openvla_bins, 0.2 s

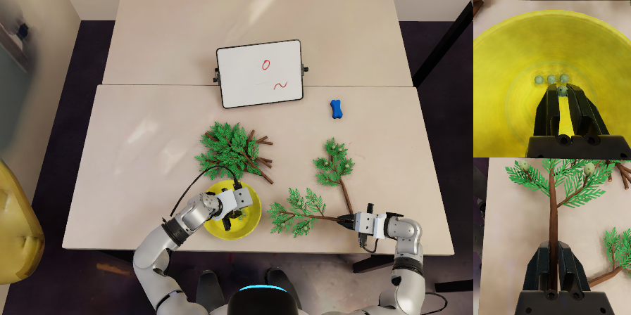R 292 175 941, -77 -3 63, 16 -98 15, 9. L 8 157 986, 51 21 83, 31 86 -40, 11. Camera 1008, -1 -40 -92

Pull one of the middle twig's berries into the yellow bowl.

128 128 128 128 128 128 0 127 129 132 128 128 128 29
